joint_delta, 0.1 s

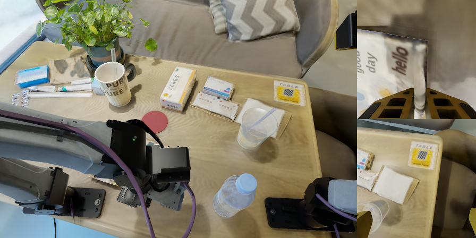R joints -13 77 97 -85 -6 -10, 268 -352 300, 45 1 -89, -1 -100 -2, 94. L joints -82 84 46 -55 0 22, 30 99 37, -1 4 -100, -97 24 2, 8. Camera -82 0 551, 54 4 -84, 5 -100 -2

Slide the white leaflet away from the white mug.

L495537474573502486492
